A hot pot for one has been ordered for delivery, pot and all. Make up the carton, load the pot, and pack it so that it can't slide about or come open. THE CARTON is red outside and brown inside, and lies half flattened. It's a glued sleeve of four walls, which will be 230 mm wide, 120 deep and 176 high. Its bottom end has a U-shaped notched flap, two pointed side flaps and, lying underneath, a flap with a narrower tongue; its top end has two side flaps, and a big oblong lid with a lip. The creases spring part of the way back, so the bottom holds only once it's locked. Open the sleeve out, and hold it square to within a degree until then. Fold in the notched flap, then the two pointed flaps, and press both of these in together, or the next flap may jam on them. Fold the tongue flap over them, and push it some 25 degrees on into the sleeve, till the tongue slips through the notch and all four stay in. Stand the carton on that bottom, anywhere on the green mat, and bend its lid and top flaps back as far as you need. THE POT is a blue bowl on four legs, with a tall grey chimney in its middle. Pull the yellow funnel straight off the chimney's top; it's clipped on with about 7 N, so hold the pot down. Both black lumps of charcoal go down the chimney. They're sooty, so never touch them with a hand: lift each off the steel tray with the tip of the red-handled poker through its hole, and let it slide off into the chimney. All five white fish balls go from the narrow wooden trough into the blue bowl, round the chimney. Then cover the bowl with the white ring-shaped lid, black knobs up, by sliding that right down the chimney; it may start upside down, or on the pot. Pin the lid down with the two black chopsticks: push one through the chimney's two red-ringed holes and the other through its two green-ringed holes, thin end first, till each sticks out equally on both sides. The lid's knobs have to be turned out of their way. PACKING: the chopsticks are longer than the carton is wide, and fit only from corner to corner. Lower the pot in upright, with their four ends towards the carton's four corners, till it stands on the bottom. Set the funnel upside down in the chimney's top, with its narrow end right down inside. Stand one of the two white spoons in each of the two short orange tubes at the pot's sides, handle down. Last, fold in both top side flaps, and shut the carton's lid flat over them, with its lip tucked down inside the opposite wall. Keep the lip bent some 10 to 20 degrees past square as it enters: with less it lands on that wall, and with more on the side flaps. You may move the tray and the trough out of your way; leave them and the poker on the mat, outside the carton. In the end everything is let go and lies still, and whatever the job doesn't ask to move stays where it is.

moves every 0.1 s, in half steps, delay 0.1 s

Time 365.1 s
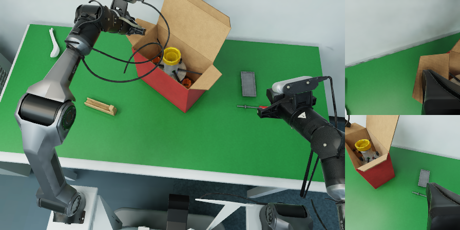C568 R567657326479557579597500526000 L472670391528576559590500457000

L440430517497488497500
L418470520495480495500
L412508520491476494500
L414530519492476492500
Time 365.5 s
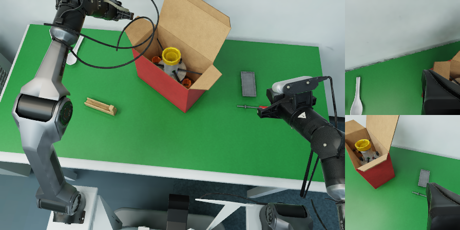C568 R567657326479557579597500526000 L462658395525575561593499463000

L445530512491484494500
L447536513493484494530
L440536515495482495530
L429542518496480493521
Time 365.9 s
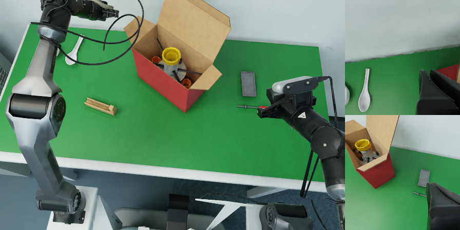C568 R567657326479557579597500526000 L451661397521577561596496472018

L444532516497484495500
L444536516497484495500
L440544515495482495500
L432552515495480495500
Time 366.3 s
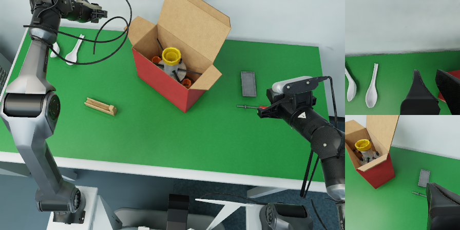C568 R567657326479557579597500526000 L441665398517577561598493481030

L447542513495484495500
L445544512497482495500
L441546513497482495500
L432554515498478493500
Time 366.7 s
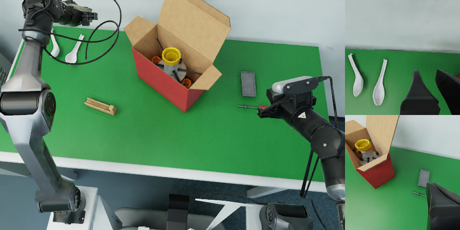C568 R567657326479557579597500526000 L432670400514578561599491489030

L447544511497484495500
L446544510497484495500
L441546511497482495500
L432554513497480495500
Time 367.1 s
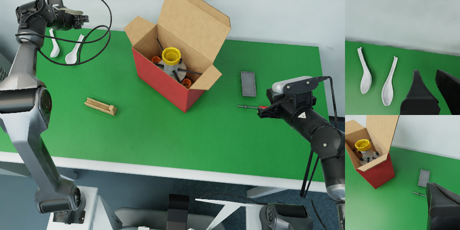C568 R567657326479557579597500526000 L422677401510578561599489498030

L448546509497484495500
L446546508497484495500
L440548509497482495500
L431554511497478495500
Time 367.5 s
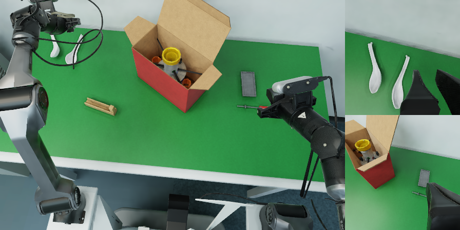C568 R567657326479557579597500526000 L412684402506579561599487508030

L448542509499484496500
L446540510499484496500
L439542511501482496500
L435548512501480496500
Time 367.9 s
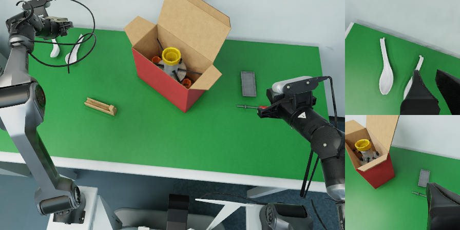C568 R567657326479557579597500526000 L403691403502580560597485517030

L446538510501484496500
L454530511501486496500
L462524511503488497500
L464522509503488497500
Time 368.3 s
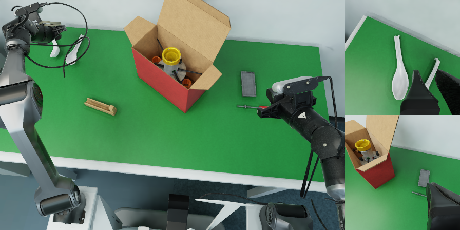C568 R567657326479557579597500526000 L395697404499581559596484525030

L467522508502490499500
L471518507502490499500
L477514508502492499500
L479512509502492499500
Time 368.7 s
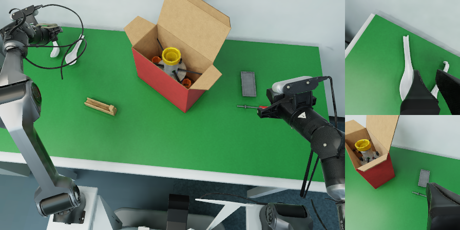C568 R567657326479557579597500526000 L390700404497580559594483529030

L480512507502494499500
L480514507501494498500
L480514505500494500500
L486510505
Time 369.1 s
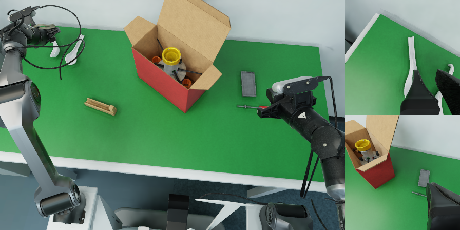C568 R567657326479557579597500526000 L387702405496580560593482531030

L493508504
L493506502
L493504502
L495504503
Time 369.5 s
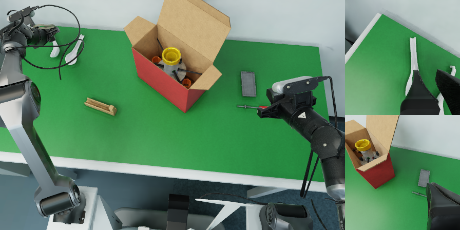C568 R567657326479557579597500526000 L387702405495580560593481532030

L495506503
L496506501
L496506501
L496506501
L496506501
L496508501
L496506501
L496506501
L496504501
L496504501
L496504501
L496504501
L498504501
hold
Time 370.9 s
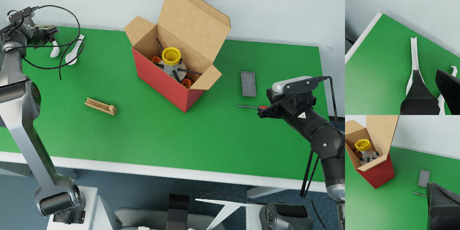C568 R567657326479557579597500526000 L386703405495580559593482533030

hold
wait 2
L489506503501500490500
L481514503502500478500
L482530514501500480500
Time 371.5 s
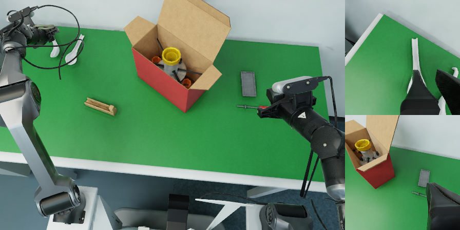C568 R567657326479557579597500526000 L385703406496580560592480533030

L492542523500500485500
L504546532498502493500
L514544535497504495500
L516532525
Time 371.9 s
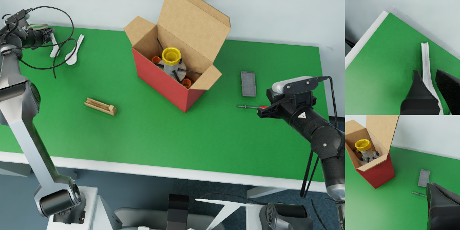C568 R567657326479557579597500526000 L381709410500579561590474535030

L515520514
L513512507
L512506503
L512504501
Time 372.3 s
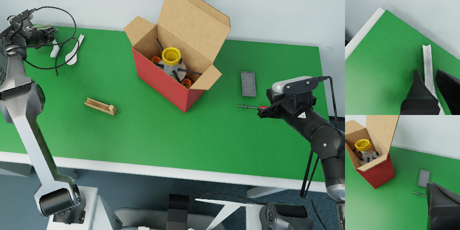C568 R567657326479557579597500526000 L381713413501579561590473534030

L511504499496502499470
L511504497496502499470
L513504497496502499484
L513504497
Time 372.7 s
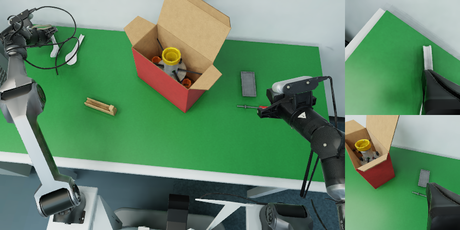C568 R567657326479557579597500526000 L381713413500579561590473535000

L513504497
L513504497
L511478497
L512452495
L509456496
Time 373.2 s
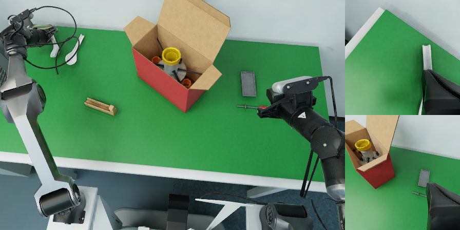C568 R567657326479557579597500526000 L382712413501580560590473535000

L509470498
L506482500
L506488500
L506488500
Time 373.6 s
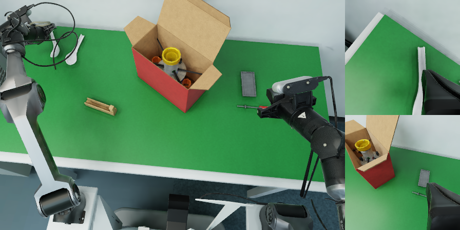C568 R567657326479557579597500526000 L382708413501580559590473535000

L506490500
L506492500
L506492500
L506492500
L506492500
L507492498
L506492500
L507494498
L506492500
L506494500
L506494500
L506492500
L507494498
L506492500
L506494500
L506492500
L506492500
L506492500
L506492500
L506492500
L506494500
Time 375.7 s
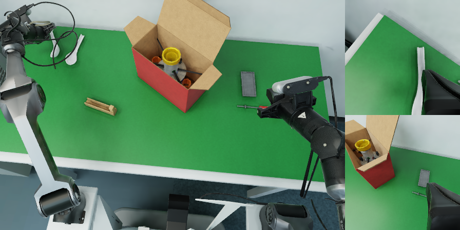C568 R567657326479557579597500526000 L382708413501580559590473535000

L504494499
L502494501
hold
hold
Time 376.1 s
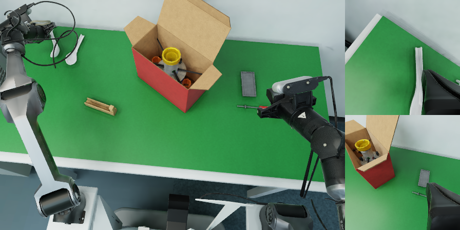C568 R567657326479557579597500526000 L383707413501580560590473534000

hold
L509484475500502500540
L517468453498502499540
L519474437497502503540
L515484434495504505527
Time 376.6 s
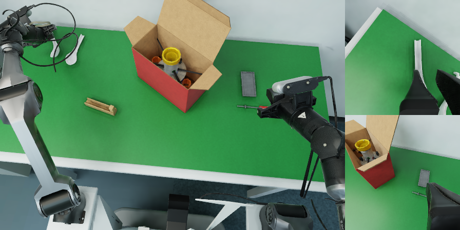C568 R567657326479557579597500526000 L385705407502582557590474534038

L515500429492504506513
L515510427488504505500
L508524455492504506500
L502536484495504505500
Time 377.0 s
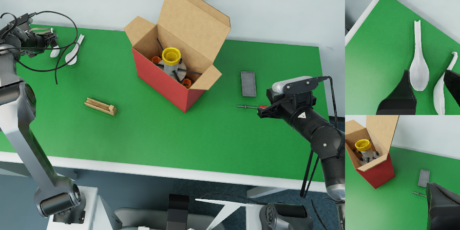C568 R567657326479557579597500526000 L388704396501585552592478534058

L499546510
L501552521
L499544518
L498530514
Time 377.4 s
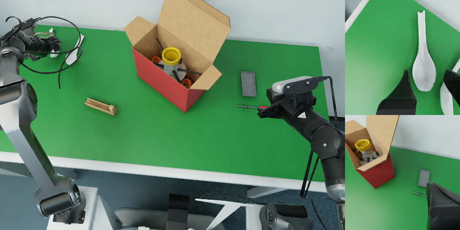C568 R567657326479557579597500526000 L388709395501586551592479533058

L495518511
L496512509
L496510507
L497508505501500502460
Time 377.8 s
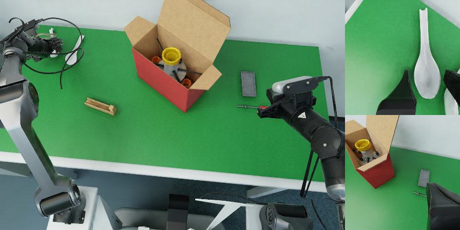C568 R567657326479557579597500526000 L388712397501586551592479533058

L497508503501500502460
L497508503501500502460
L497508503501500502476
L496510501499500502493
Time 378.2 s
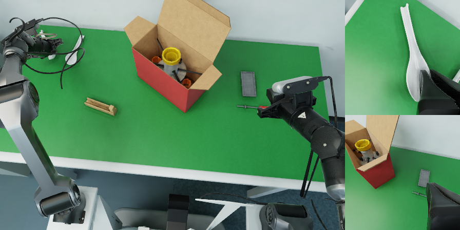C568 R567657326479557579597500526000 L388712397501586551592480533006

L496510501
L498510501
L498508501
L498494501
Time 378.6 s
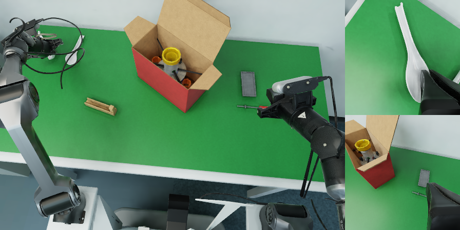C568 R567657326479557579597500526000 L388712397500586551593480532005

L498480501
L500468500
L501460498
L500468500
